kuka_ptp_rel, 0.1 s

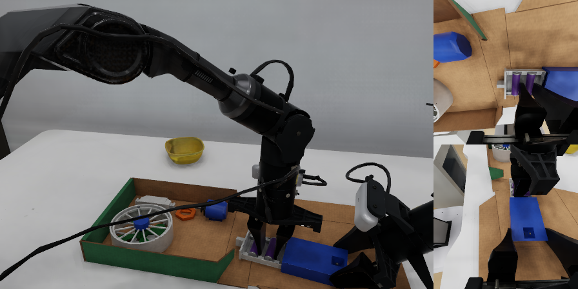R joints -10 129 -39 -91 -46 4, 271 -180 24, 10 69 -71, 99 -15 -1, 64. L joints -54 144 -106 3 57 -47, 282 -70 23, -1 1 -100, -14 -99 -1, 20. Camera -167 -73 435, 88 18 -45, 20 -98 0

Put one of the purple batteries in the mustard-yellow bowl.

R: GRIP(23.4)
L: PTP_REL {A1 0.03, A2 0.03, A3 -0.14, A4 0.00, A5 0.16, A6 0.03}
L: GRIP(20.4)
